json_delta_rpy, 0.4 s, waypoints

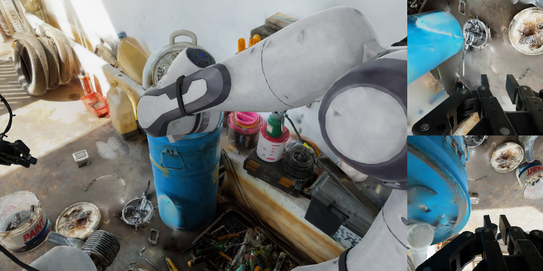R 538 137 596, 32 44 -84, -72 69 9, 15. L 525 534 461, 21 -49 -84, 1 86 -50, 28. Camera -110 5 1150, 74 -4 -67, -3 -100 2

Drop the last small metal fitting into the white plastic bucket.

{"right": {"position": {"x": -3.0, "y": 31.8, "z": -4.7}, "rotation": {"roll": 3.4, "pitch": -5.2, "yaw": 11.5}, "grip": 0.00}, "left": {"position": {"x": -12.2, "y": -58.6, "z": 49.3}, "rotation": {"roll": -9.9, "pitch": 0.1, "yaw": -4.9}}}
